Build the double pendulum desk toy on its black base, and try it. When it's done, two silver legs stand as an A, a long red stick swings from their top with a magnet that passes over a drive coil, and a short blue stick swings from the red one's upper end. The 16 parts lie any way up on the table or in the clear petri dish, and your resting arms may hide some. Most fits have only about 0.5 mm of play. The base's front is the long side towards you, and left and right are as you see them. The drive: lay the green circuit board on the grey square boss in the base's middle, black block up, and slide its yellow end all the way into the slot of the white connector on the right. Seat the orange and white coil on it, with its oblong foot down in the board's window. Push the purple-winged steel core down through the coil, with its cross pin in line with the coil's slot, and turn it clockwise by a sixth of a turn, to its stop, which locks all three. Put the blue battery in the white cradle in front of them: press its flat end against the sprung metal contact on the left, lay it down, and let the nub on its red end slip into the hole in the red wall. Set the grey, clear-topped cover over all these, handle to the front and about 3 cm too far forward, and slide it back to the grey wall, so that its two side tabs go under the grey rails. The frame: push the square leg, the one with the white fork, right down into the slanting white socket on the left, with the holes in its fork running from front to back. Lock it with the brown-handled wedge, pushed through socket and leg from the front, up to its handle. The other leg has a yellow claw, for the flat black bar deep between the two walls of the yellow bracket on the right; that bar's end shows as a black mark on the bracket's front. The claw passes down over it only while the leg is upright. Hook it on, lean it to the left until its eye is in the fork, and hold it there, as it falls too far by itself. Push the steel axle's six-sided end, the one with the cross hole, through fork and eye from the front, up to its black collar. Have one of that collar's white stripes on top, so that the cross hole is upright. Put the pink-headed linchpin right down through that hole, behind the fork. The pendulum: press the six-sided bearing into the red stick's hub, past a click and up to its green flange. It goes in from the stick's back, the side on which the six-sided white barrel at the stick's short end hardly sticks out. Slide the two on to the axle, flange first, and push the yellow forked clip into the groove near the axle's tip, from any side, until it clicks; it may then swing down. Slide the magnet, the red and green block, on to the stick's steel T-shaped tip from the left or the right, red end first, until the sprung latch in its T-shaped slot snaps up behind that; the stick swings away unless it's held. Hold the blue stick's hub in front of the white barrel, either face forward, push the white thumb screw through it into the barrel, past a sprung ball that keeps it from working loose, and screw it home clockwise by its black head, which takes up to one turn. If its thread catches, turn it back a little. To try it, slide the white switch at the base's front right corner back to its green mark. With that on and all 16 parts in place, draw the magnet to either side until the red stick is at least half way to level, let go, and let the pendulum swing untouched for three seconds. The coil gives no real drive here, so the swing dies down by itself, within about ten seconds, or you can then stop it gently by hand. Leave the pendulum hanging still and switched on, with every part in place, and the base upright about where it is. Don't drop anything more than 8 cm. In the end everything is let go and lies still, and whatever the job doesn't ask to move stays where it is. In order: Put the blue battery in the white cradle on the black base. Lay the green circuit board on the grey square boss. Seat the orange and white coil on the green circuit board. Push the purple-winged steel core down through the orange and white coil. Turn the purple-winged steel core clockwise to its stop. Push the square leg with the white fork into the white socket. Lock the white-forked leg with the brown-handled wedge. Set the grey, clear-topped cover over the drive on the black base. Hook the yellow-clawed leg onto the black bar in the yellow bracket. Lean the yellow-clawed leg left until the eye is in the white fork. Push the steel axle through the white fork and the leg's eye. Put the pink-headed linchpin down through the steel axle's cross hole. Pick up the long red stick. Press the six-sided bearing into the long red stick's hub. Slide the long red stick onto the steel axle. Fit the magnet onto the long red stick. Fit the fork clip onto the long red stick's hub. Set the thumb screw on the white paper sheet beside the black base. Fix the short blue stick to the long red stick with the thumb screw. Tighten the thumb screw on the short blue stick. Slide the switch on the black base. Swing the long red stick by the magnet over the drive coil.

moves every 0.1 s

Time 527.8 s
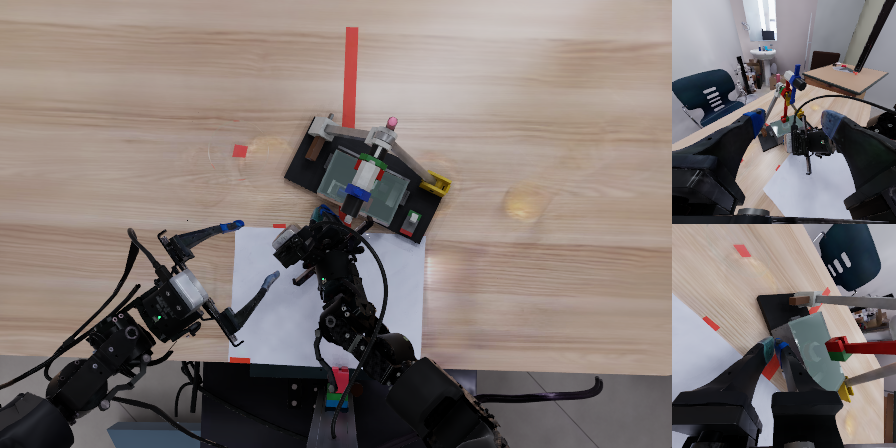C585 R491792285480557580565446554000e536738209 L475736266581505559559501419069e408699203

R503501504e505498508
R503501504e506498509
R504501504
R504501503
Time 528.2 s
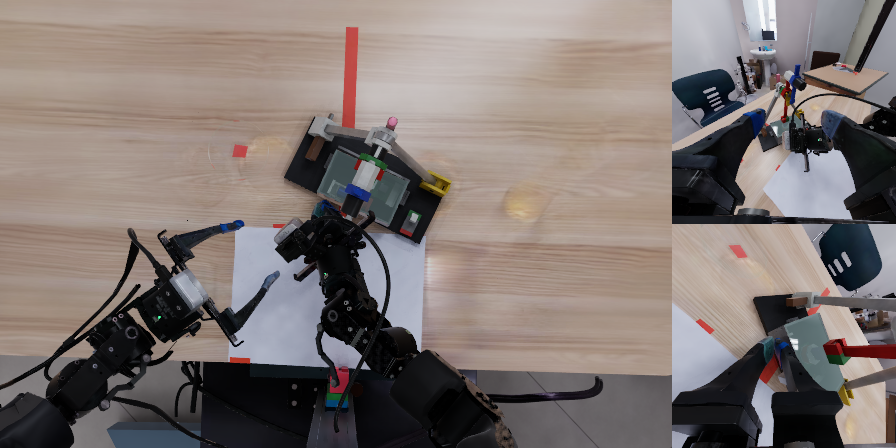C585 R491792286480557580566447554000e537737212 L475736266581505559559501419069e408699203

R503501503
R503501503
R503501503
R502501503
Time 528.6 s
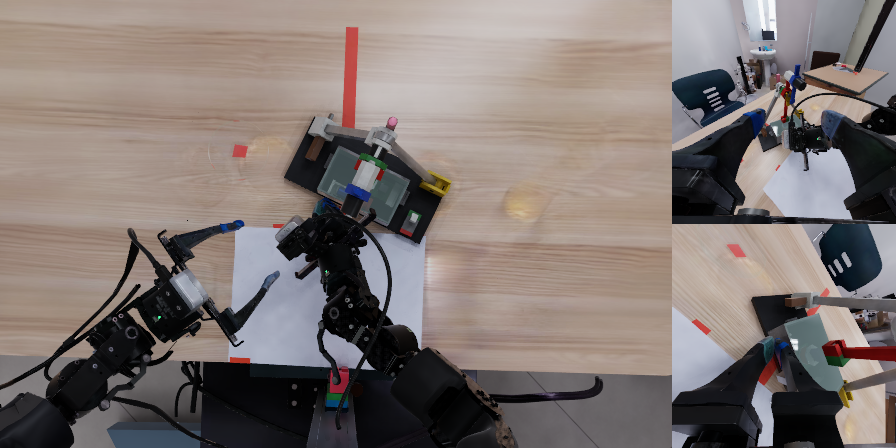C585 R491792287480557580565447554000e537737212 L475736266581505559559501419069e408699203

R503501504e504498508
R503500503e504498507
R504499504
R504499503
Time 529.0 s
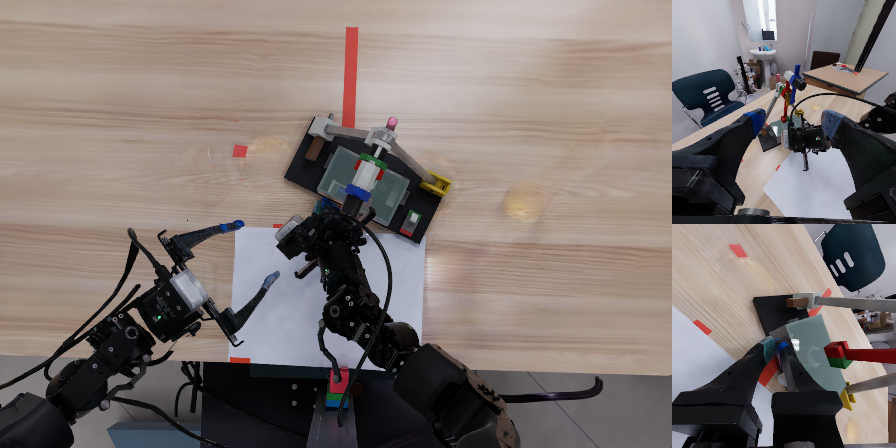C585 R491793287479557579565448555000e538737214 L475736266581505559559501419069e408699203

R504499503
R504499503
R504499503
R503499503
R503499502
R500500500500500500500
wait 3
R498491495501501500500
R496482490502502500500
R499473494504504502500
R499469499505505503500
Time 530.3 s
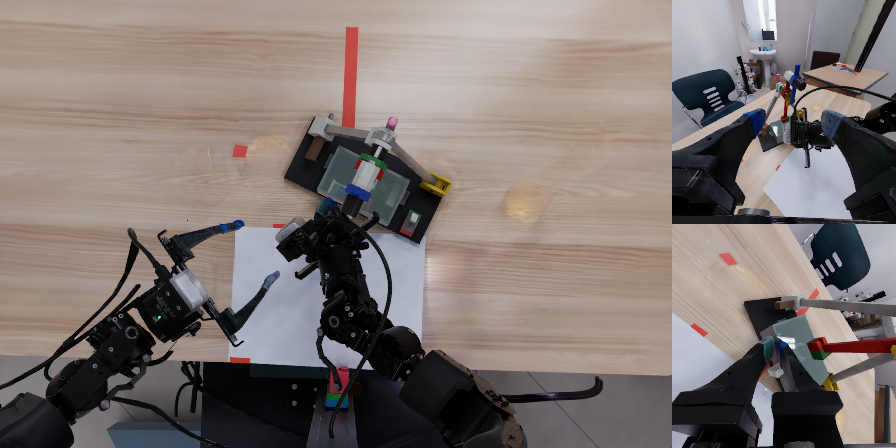C585 R493787287483555582567445550000e540737212 L475736266581505559559501419069e408699203

R502478502507506503500
R501490501506506503500
R502501497504506502500
R500504496503505502500
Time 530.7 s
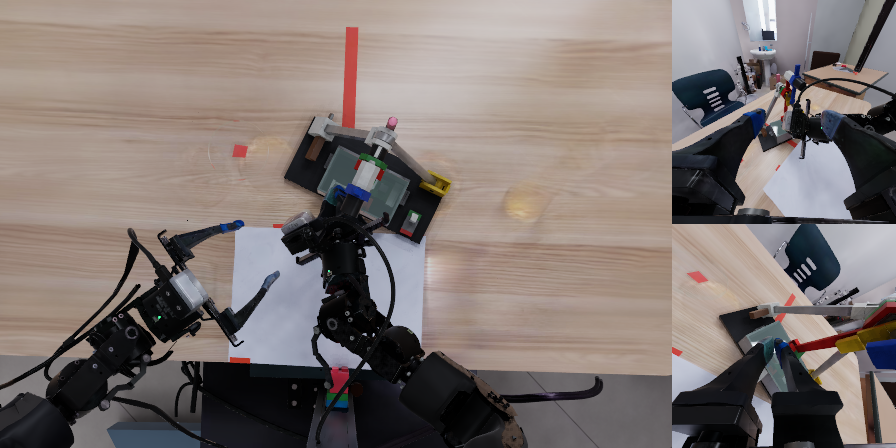C585 R497778291493543590574441534000e540737212 L475736266581505559559501419069e408699203

R498504496502503502500
R496505495
R494505493
R493505493
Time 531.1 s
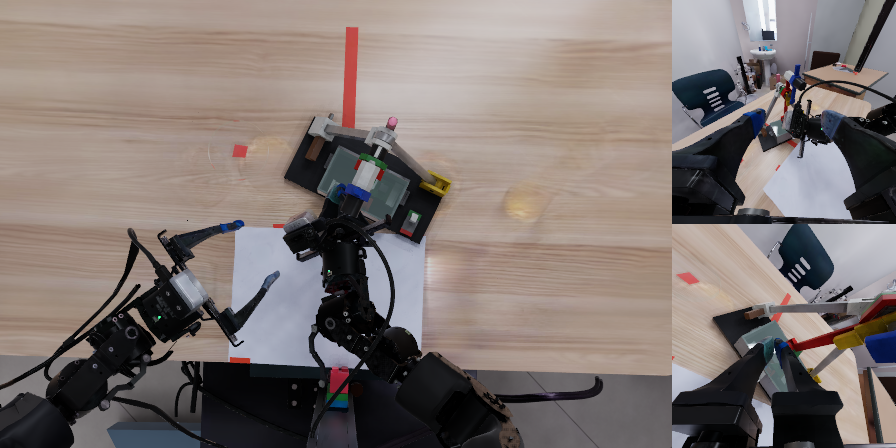C585 R498778291495540591575441530000e539737212 L475736266581505559559501419069e408699203

R493505493
R493504493
R495503495
R497502497
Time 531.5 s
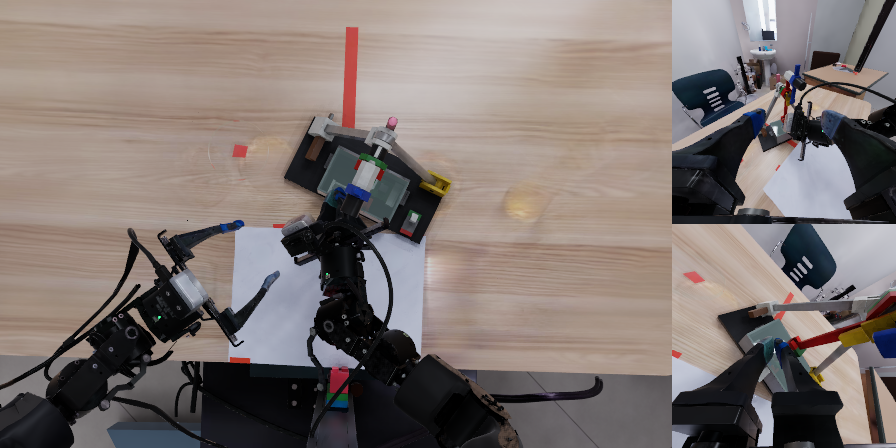C585 R497779290494541591575442531000e539738211 L475736266581505559559501419069e408699203

R498501499
hold
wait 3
R504503510
R508506520
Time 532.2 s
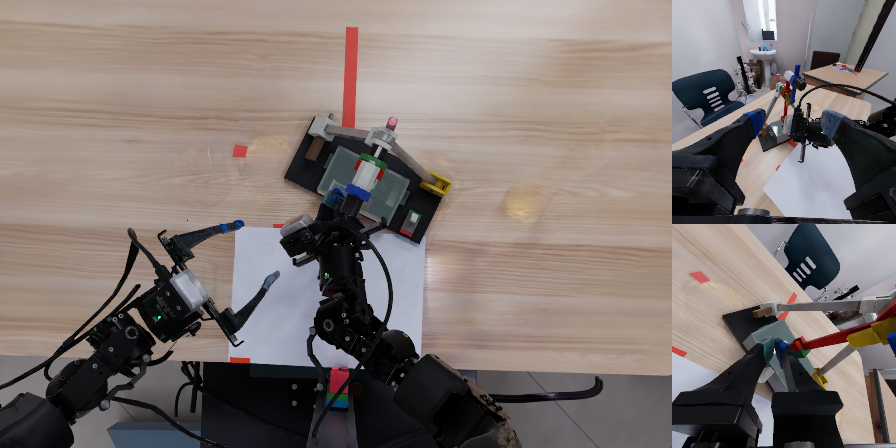C585 R496781291493543590575443533000e538737212 L475736266581505559559501419069e408699203

R515506526
R517504527
R522504513
R527503501
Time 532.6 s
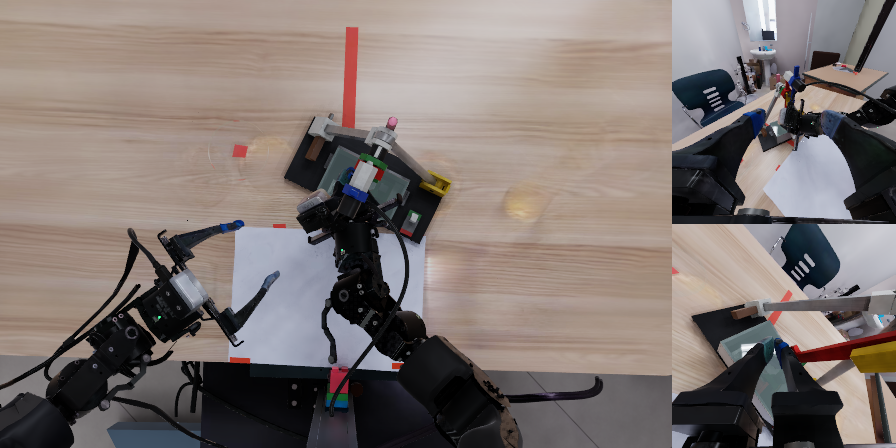C585 R502783298493542590575442533000e539736215 L475736266581505559559501419069e408699203

R530500494
R530500489
R527496487
R527495487e520500478
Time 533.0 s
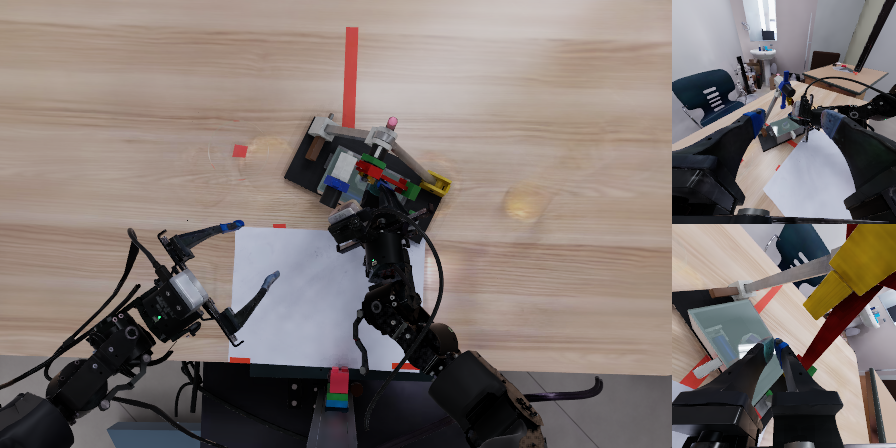C585 R513781294492540591575442532000e549737210 L475736266581505559559501419069e408699203

R528493487e518499478
R527493487
R520497491498502498500
R521497491497503498500
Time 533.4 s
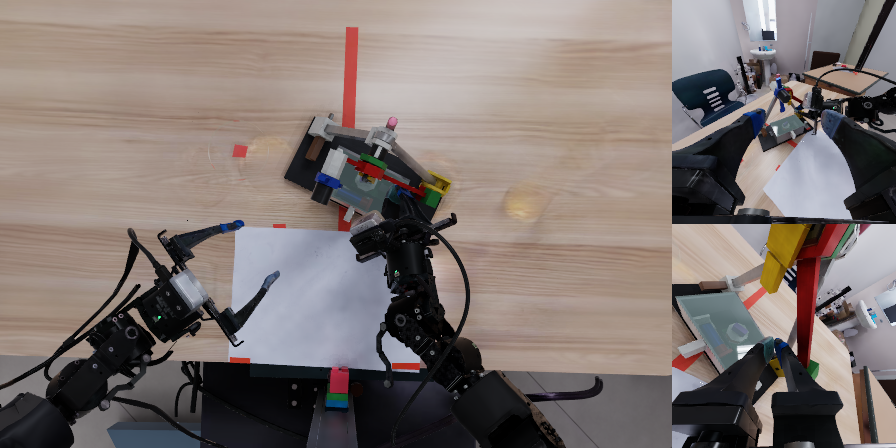C585 R519777291492540591575442532000e555736204 L475736266581505559559501419069e408699203

R525494489497502499500
R524486491
R517480495
R510488497
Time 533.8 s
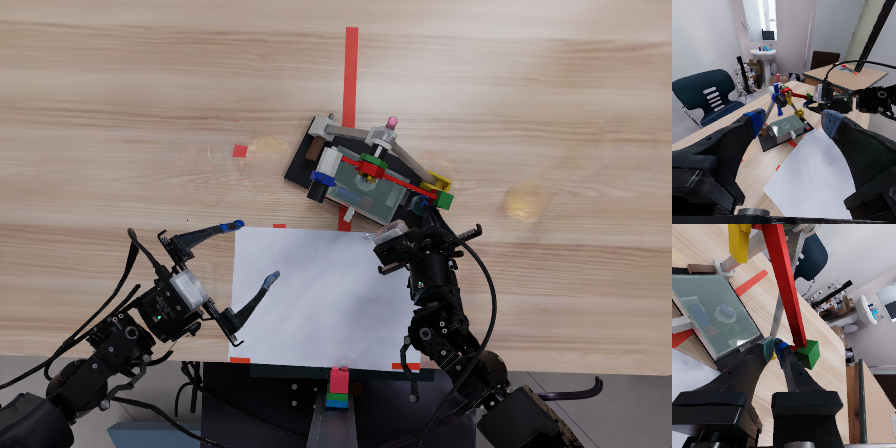C585 R527773287493542590574442533000e562733200 L475736266581505559559501419069e408699203

R505495500
R503499501
R504499501
R504499501
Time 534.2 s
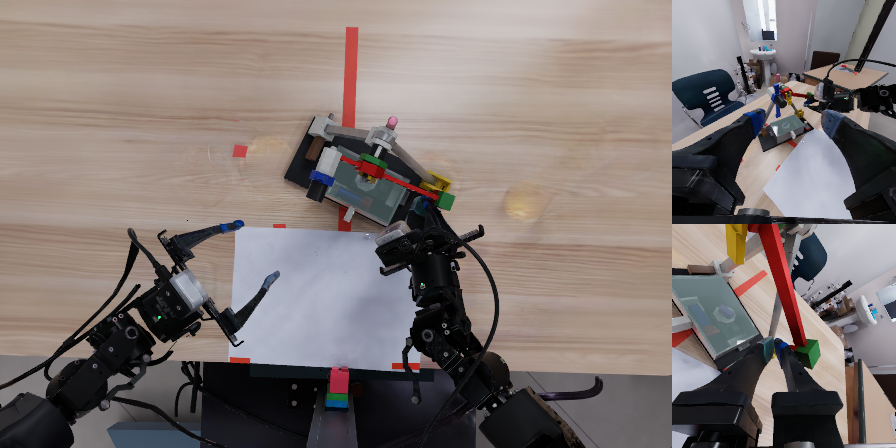C585 R527773287493542590575442533000e563733199 L475736266581505559559501419069e408699203

R504499501e497501497
R503499501e497501497
R502500501
hold
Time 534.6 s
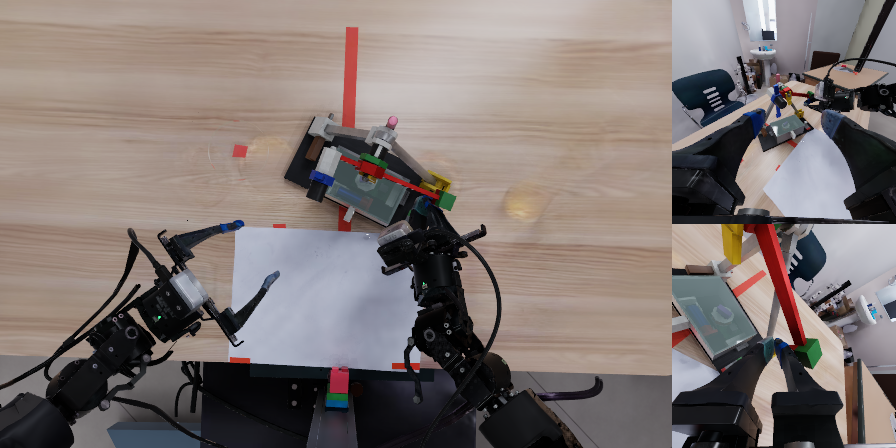C585 R528772287493542590575442533000e563733198 L475736266581505559559501419069e408699203

hold
R496501486
R492501472
R491504475
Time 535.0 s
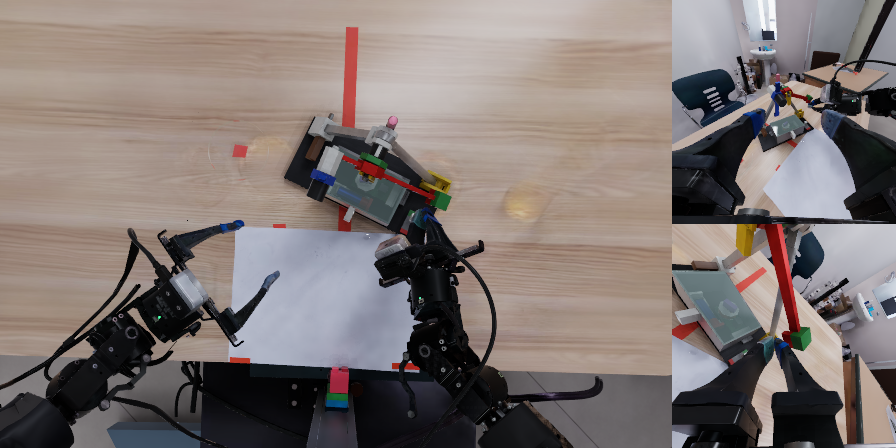C585 R527773281495542591575442531000e563733194 L475736266581505559559501419069e408699203

R492504475499499500540
R494504471500499500540
R493507467499499500528e494497472
R493506473499498500509e491498473
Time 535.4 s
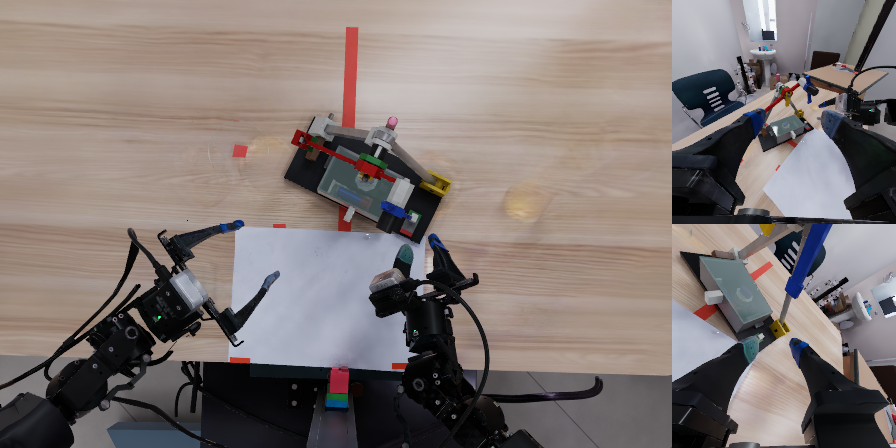C585 R526774272496542591574440531038e563732188 L475736266581505559559501419069e408699203

R495503486
R496502489
R496501488
R495503486
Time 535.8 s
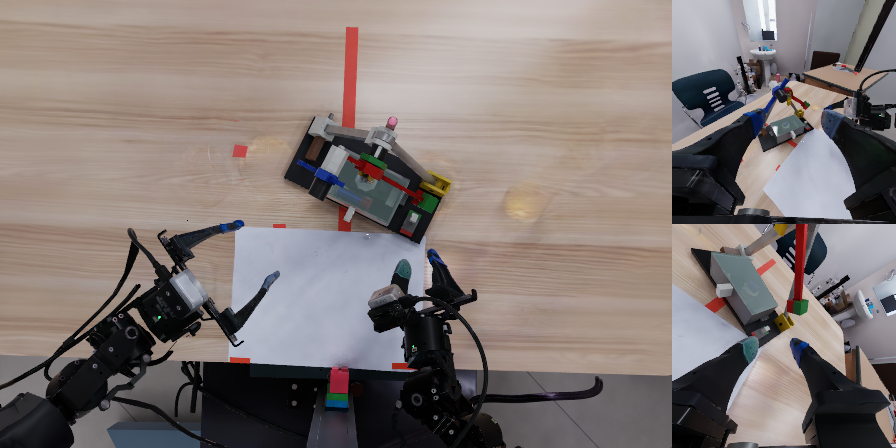C585 R526776266496542591575441531039e561731182 L475736266581505559559501419069e408699203

R495502489e490499485
R495501491e488499484
R497502491
R497501492
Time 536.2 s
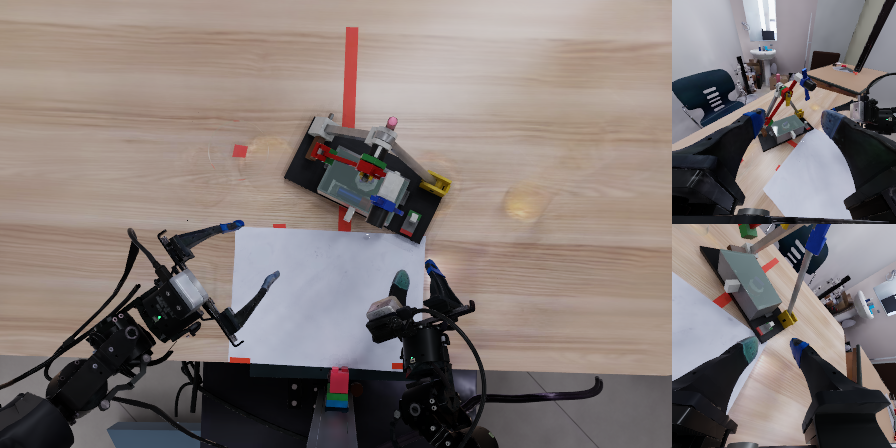C585 R525776262495542590574441532039e559730178 L475736266581505559559501419069e408699203

R496501492
R496501493
R496500496e492499492
R497500498e492500493
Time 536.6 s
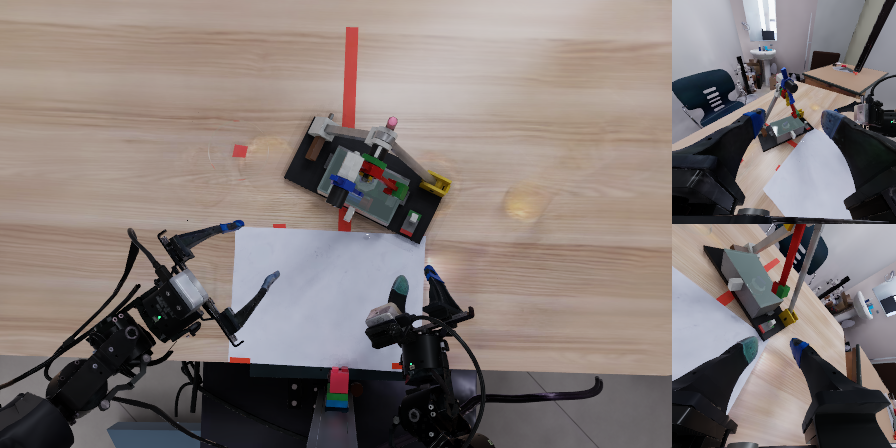C585 R525776260495542591574441532039e558729176 L475736266581505559559501419069e408699203

R497501498
R497500499
R496500499
R497500499
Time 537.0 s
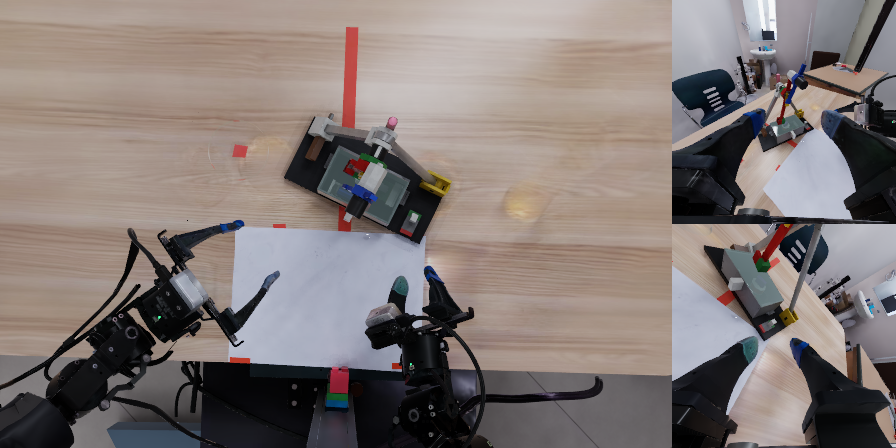C585 R525777260495542590574441532039e557729175 L475736266581505559559501419069e408699203

R498500499
hold
hold
hold
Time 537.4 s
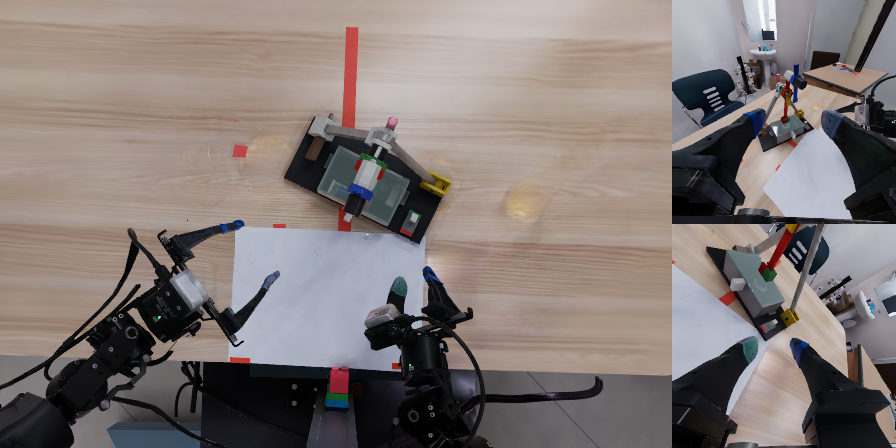C585 R524777260494542590574441532039e557729175 L475736266581505559559501419069e408699203

hold
hold
hold
hold
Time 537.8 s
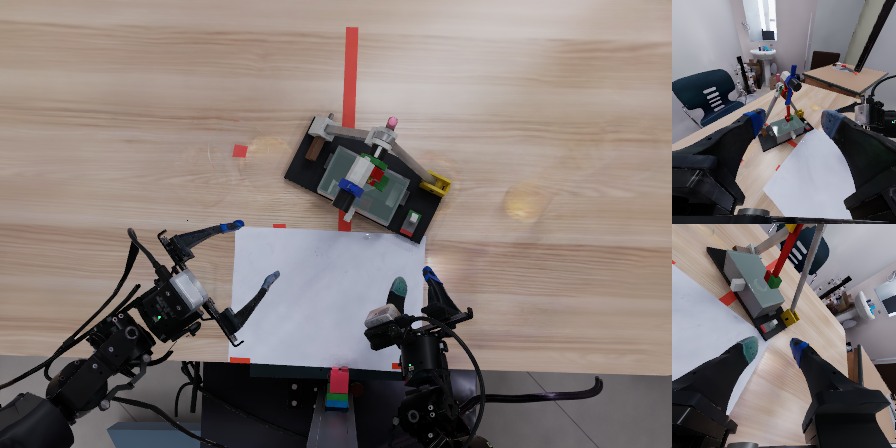C585 R524777260494542590574441532039e557729175 L475736266581505559559501419069e408699203

hold
hold
hold
hold
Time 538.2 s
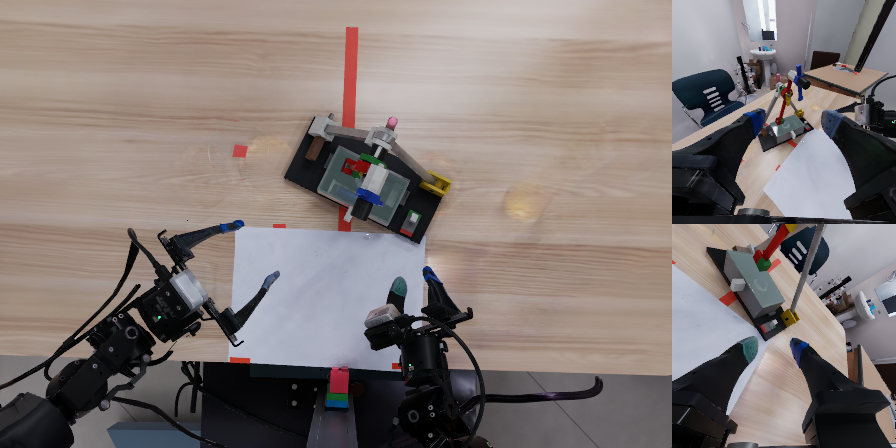C585 R524777260494542590574441532039e557729175 L475736266581505559559501419069e408699203

hold
hold
hold
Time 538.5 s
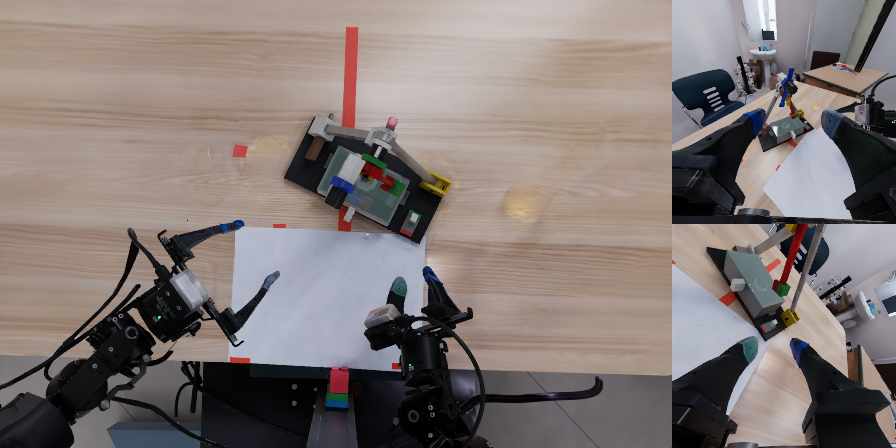C585 R524777260494542590574441532039e557729175 L475736266581505559559502419069e408699203

hold
hold
hold
hold
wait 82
done
